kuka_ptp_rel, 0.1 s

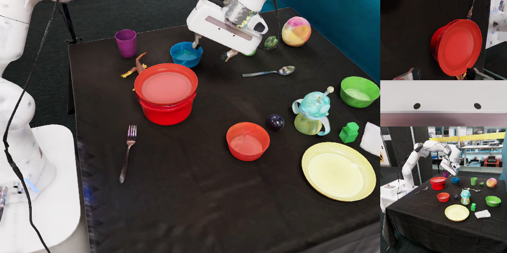R joints 43 38 -66 -80 30 69 -56, 569 -10 208, -49 8 -87, -86 15 49, 79. Camera 287 -694 704, 21 65 -73, 95 -31 0

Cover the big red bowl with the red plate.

END
